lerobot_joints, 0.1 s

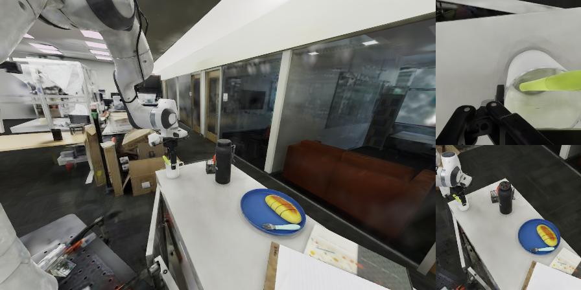R joints 17 37 3 -112 -5 149 57, 578 210 63, 0 -1 -100, 57 82 -1, 73. Camera 57 -365 446, 82 47 -32, 51 -86 4
{"j1.pos": 17.3, "j2.pos": 37.1, "j3.pos": 2.8, "j4.pos": -111.6, "j5.pos": -5.0, "j6.pos": 148.7, "j7.pos": 57.4, "grip.pos": 82}

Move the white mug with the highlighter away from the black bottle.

{"j1.pos": 17.3, "j2.pos": 38.8, "j3.pos": 3.1, "j4.pos": -109.5, "j5.pos": -4.7, "j6.pos": 148.4, "j7.pos": 57.2, "grip.pos": 36}
